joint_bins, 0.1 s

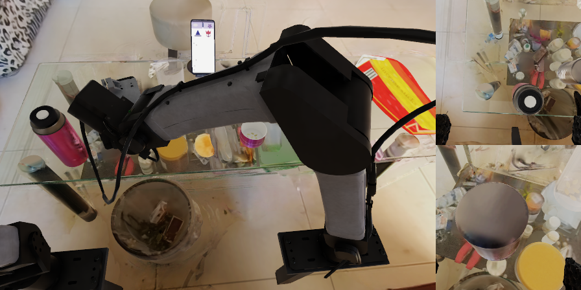R joints 65 115 79 -18 35 37, 295 123 100, 72 19 -66, 27 -96 2, 94. L joints 13 77 100 -84 5 10, 276 330 325, 48 2 -88, 3 -100 -1, 94. Camera -102 -17 572, 56 -8 -83, -9 -100 3

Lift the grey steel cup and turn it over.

128 128 128 128 128 128 255 128 128 128 128 128 128 255
